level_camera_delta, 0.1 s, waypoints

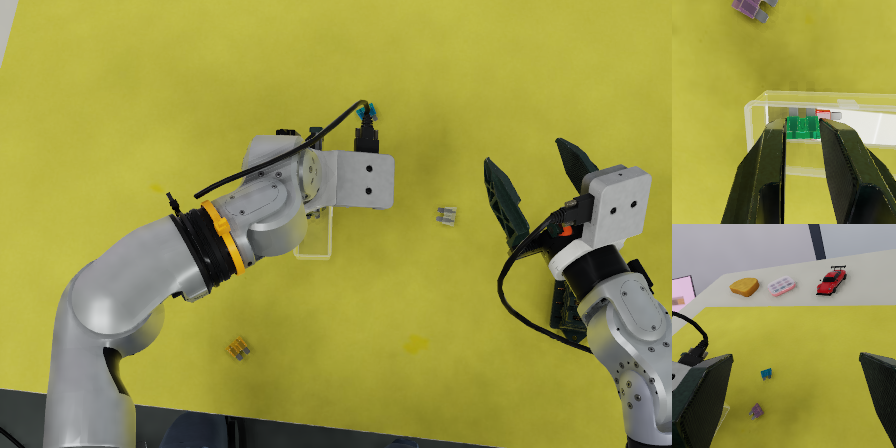R 167 832 238, -40 21 89, 89 31 33, 72. L -20 965 241, 17 98 12, -3 13 -99, 17. Camera 992, 0 98 21, 100 0 0

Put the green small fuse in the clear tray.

R500501500499499501501 L500491500500499500514
